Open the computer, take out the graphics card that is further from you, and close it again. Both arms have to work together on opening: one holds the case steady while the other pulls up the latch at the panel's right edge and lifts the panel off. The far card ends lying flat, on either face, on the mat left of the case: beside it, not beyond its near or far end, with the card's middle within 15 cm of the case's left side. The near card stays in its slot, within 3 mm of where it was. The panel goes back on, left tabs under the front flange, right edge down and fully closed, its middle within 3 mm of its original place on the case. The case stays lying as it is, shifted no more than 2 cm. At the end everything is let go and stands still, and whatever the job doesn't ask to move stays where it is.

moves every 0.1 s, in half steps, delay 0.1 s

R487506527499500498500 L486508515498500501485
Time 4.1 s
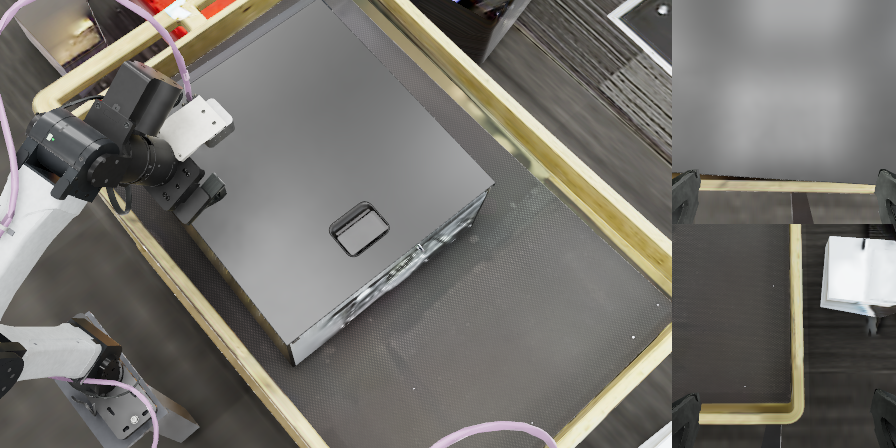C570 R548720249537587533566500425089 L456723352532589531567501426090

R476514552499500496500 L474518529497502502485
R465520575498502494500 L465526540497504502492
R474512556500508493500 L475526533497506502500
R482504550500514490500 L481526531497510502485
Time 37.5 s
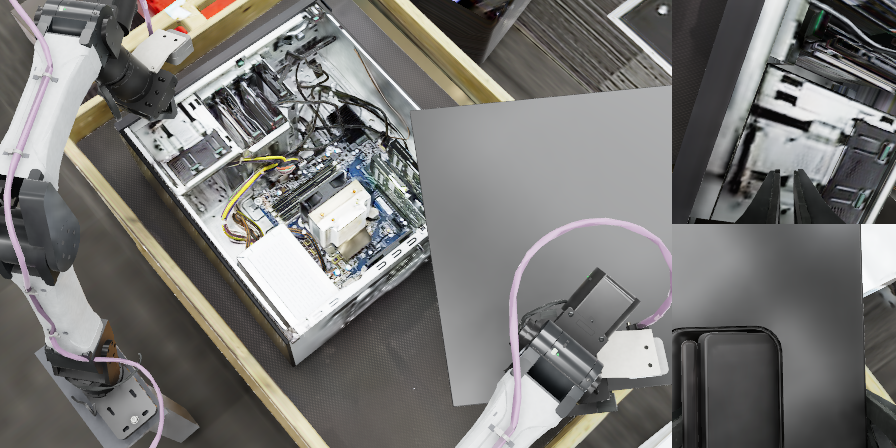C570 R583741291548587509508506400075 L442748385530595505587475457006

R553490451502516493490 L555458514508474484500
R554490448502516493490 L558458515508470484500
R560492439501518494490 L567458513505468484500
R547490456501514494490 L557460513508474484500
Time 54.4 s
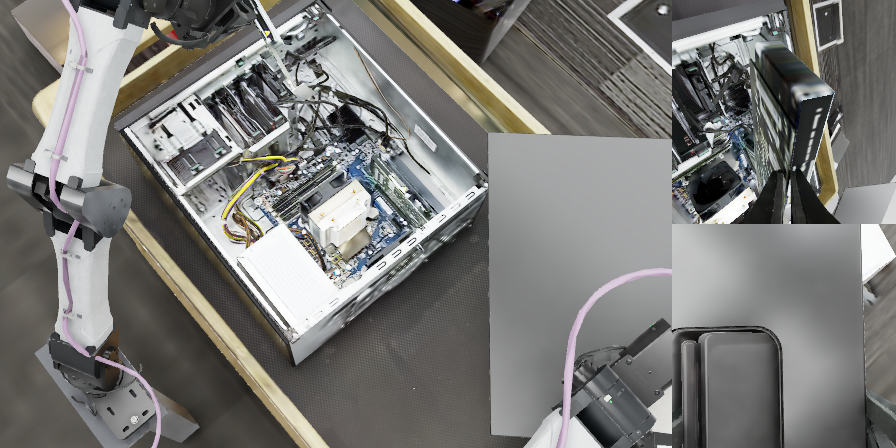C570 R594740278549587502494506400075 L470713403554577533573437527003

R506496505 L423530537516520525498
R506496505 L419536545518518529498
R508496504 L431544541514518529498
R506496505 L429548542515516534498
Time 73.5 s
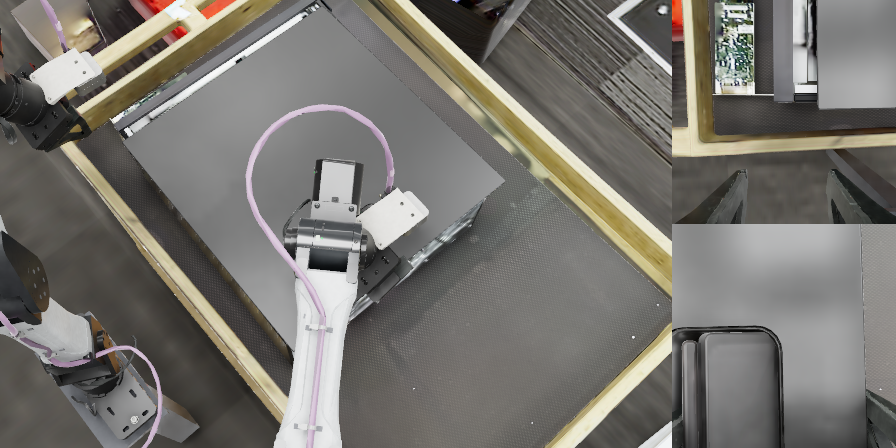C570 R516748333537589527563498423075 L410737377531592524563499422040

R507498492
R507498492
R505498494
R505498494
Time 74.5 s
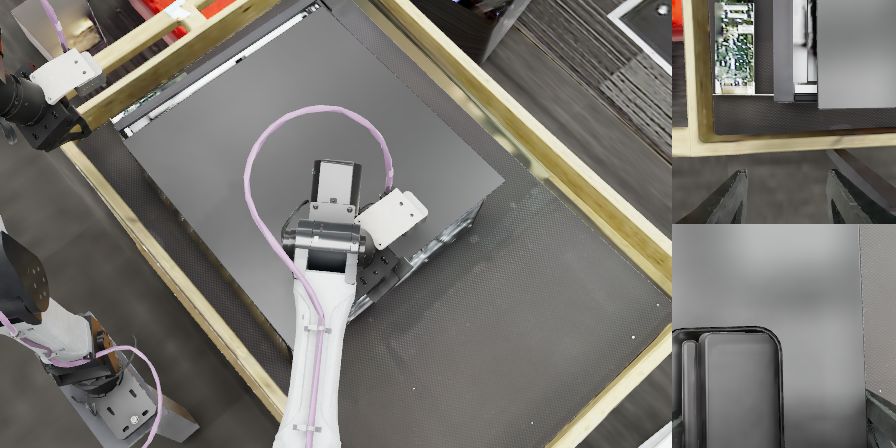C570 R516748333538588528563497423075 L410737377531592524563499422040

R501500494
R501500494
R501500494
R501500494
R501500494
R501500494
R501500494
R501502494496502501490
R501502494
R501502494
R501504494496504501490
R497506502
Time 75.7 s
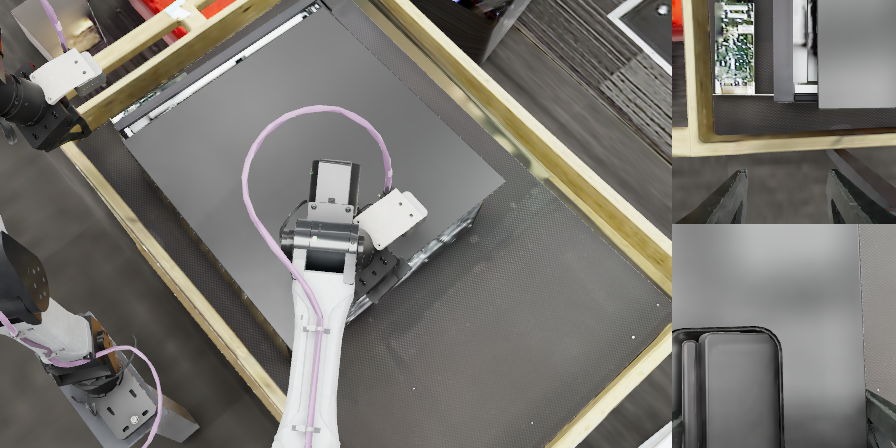C570 R516747333539588527563496422075 L410737377531592524563499422040

R491508509
R487514519
R479526533
R476534542503500508490
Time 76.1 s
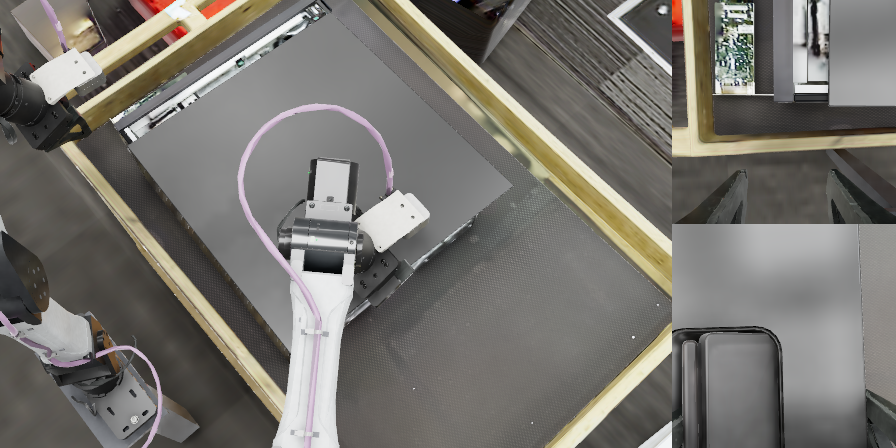C570 R517743330542588524561492421075 L410737377531592524563499422040

R473538544503500508490
R473542544504500509490
R476550542505500511490
R477558539509500513490
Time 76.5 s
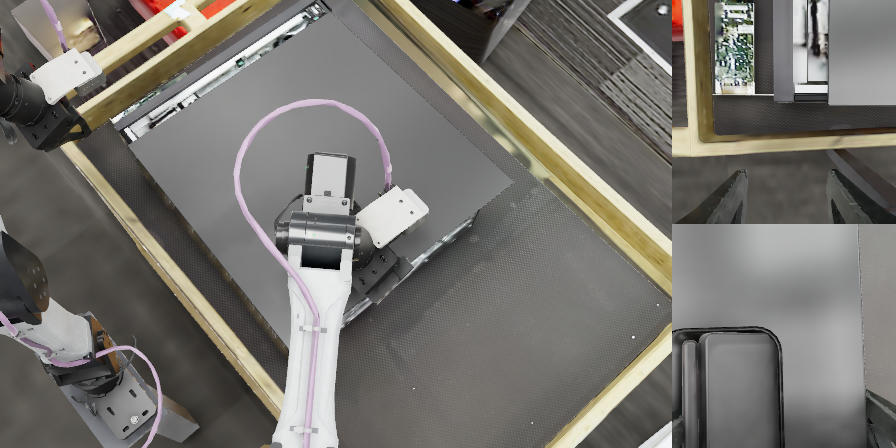C570 R517742331543587523561491422075 L410737377531592524563499422040

R477560539509500513490
R477556537509500513490
R477544529507498512490
R478540528505498511490
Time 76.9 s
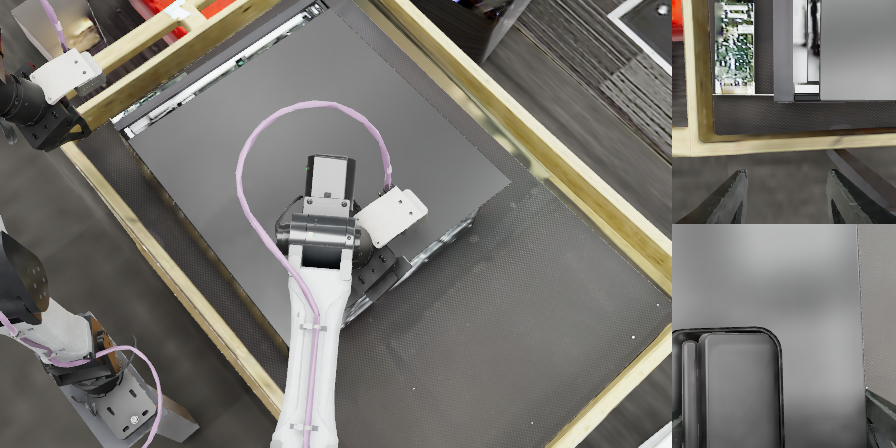C570 R516745332542587525561493421075 L410737377531592524563499422040

R480540527504498512490
R478540528504498512490
R480538527504498509490
R480538527504498509490
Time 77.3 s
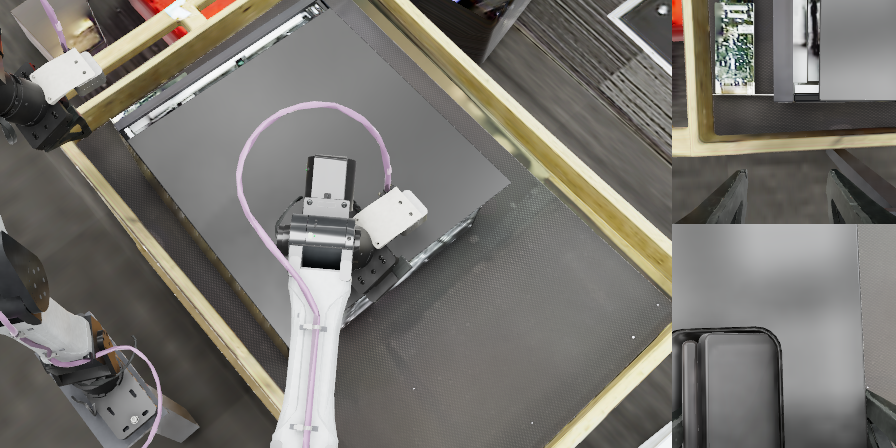C570 R516745332542587525561493421075 L410737377531592524563499422040

R482536526504498509490
R483532525504498509490
R483530525503498508490
R485528523503498508490
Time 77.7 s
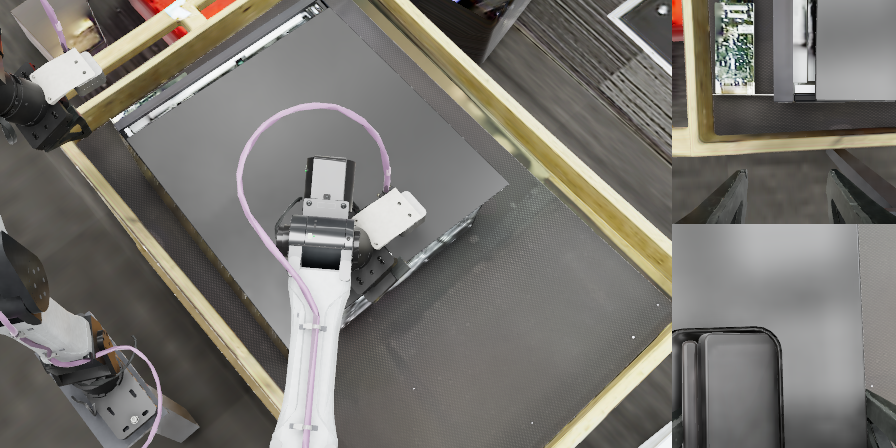C570 R515746332541588525561494421075 L410737377531592524563499422040

R487526522502498506490
R487526522502498506490
R488524521502498506490
R488524521502498506490
R488522521502498506490
R488522521504498505490
R488522521504498505490
R488522521504498505490
R493518520
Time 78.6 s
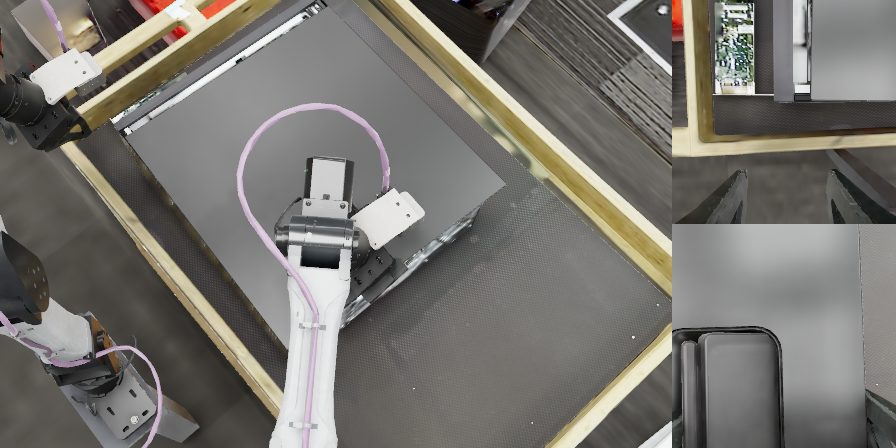C570 R515747333540588525561496421075 L410737377531592524563499422040

R493516518
R495514516
R495514516
R495512516
R495512516
R496512515
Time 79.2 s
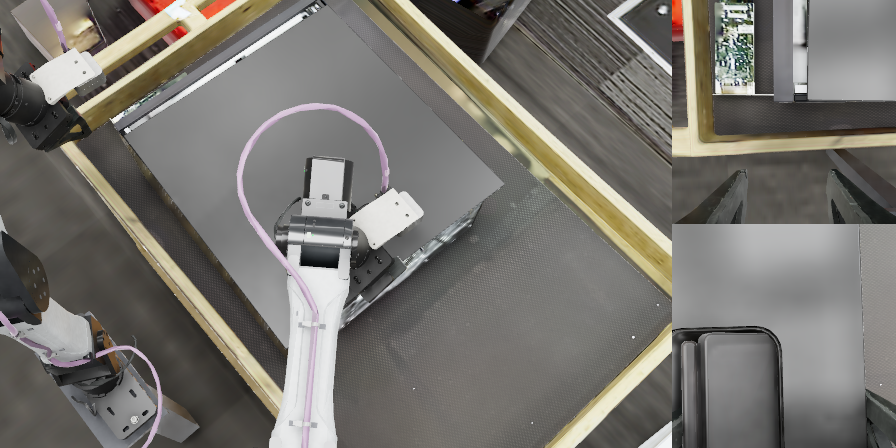C570 R514748333539588526561496421075 L410737377531592524563499422040

R497510512
R497510512
R497510512
R497510512
R497510512
R497510512
R497510512
R497510512
R497510512
R497510512
R494510519
R492508526501496502490
R489508533501494502490
R488508538501494502490
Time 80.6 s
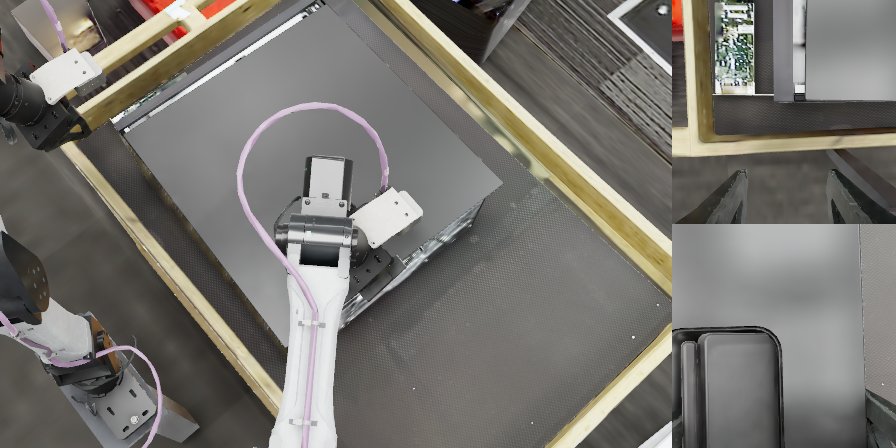C570 R514748334539589526561497421075 L410737377531592524563499422040

R490506530
R492502526499494498490
R490500524500494497490
R489502525
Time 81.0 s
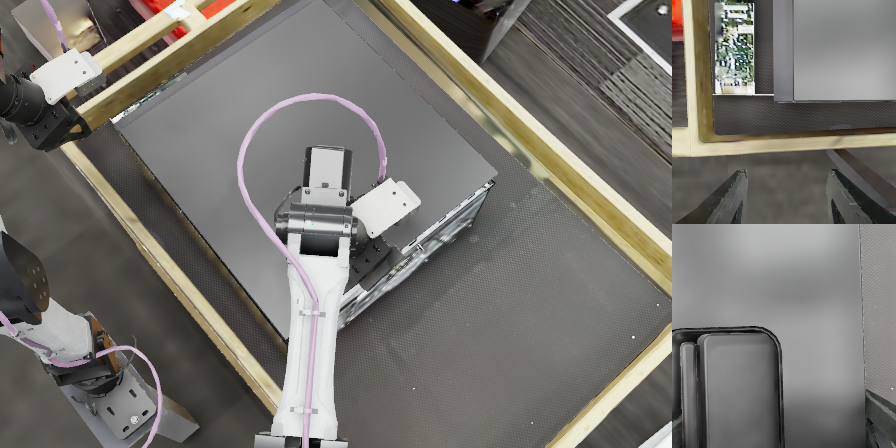C570 R513749337537589526562497422075 L410737377531592524563499422040

R490510520
R490514517504496499490
R489516518504496499490
R489516518504496499490
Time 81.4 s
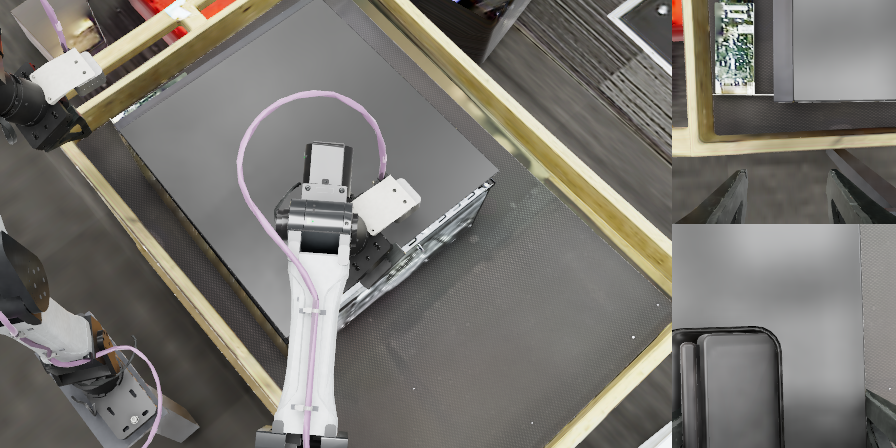C570 R513748337537589525562496422075 L410737377531592524563499422040

R489512518
R489512518
R489512518
R489512518
R489512518
R489512518
R489512518
R489512518
R489512518
R489512518
R489512518
R490518517506496501490
R489526515506496501490
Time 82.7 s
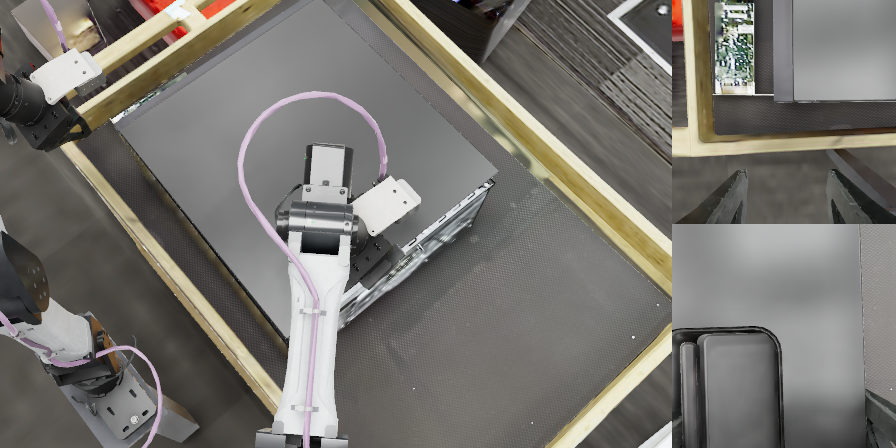C570 R513749337537589526562497422075 L410737377531592524563499422040

R489532513507496502490
R489532513506496501490
R489526513
R488524511503496500490
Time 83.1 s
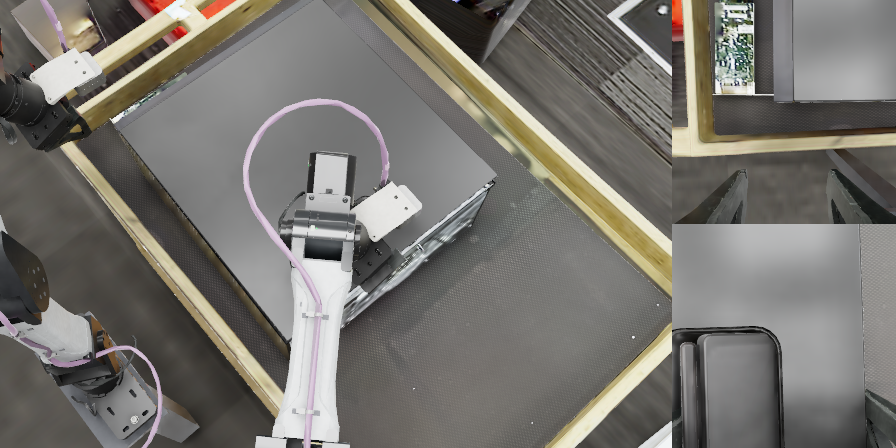C570 R514752337535589528562500422075 L410737377531592524563499422040

R490526510
R489526508
R489528508503498500490
R489530505
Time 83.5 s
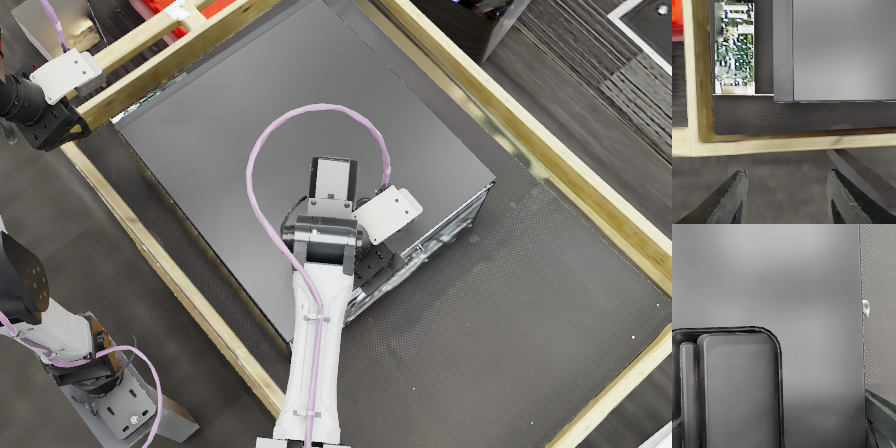C570 R514754337534589529562502422075 L410737377531592524563499422040

R489528505
R489522505
R489518505
R489518505
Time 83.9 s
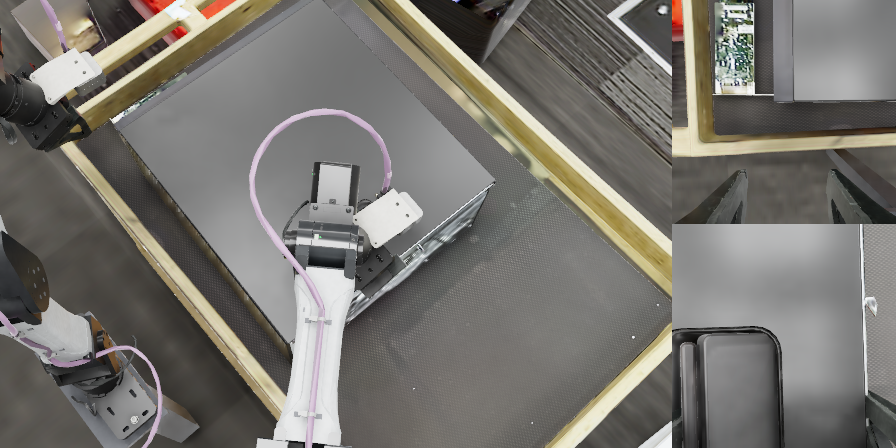C570 R514755337533589531562504422075 L410737377531592524563499422040

R489518505
R489518505
R489518505
R489518505
R489518505
R489518505
R489518505
R489518505
R489518505
R489518505
R490516500
R491512494499498498490
R491510491
R492508486
R490506480497498502490
R491504477
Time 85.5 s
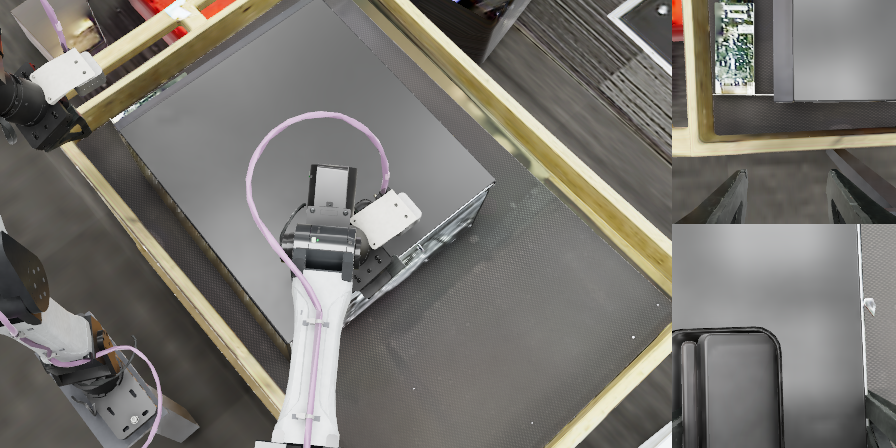C570 R514755337536588532562504422075 L410737377531592524563499422040

R491506477495498506490
R491506477495498506490
R491506477493498508490
R492506476493498508490
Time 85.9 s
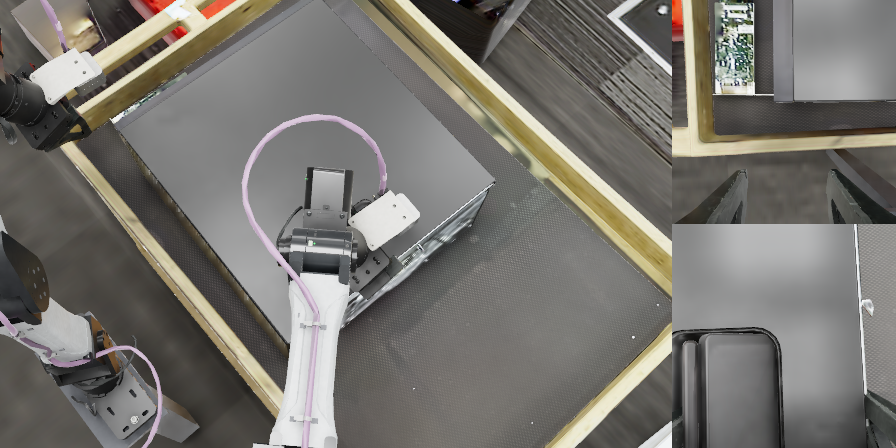C570 R514755337538586533562503421075 L410737377531592524563499422040

R492506476491498509490
R492506476491498509490
R488506477491496509490
R487504479491496509490
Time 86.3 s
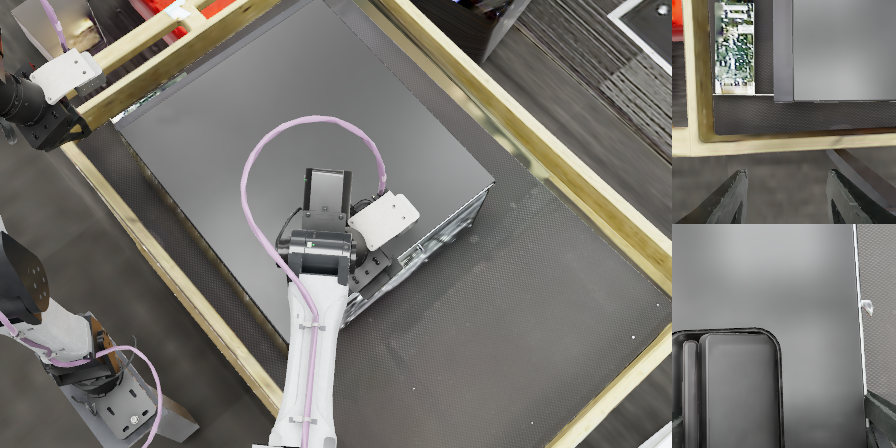C570 R514755337538586534562503421075 L410737377531592524563499422040

R487504479491496509490
R489504478491496509490
R489504478491496509490
R487504479491496509490
R487504479491498509490
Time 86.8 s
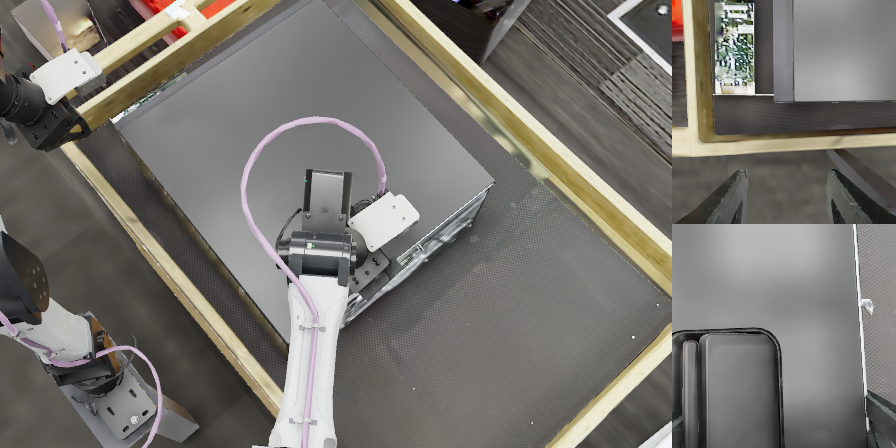C570 R514755337538586534562504421075 L410737377531592524563499422040

R489504481491498509490
R489504481491498509490
R489504481491498509490
R489504481493498508490
R489504481493498508490
R489504481491498509490
R490504483492498506490
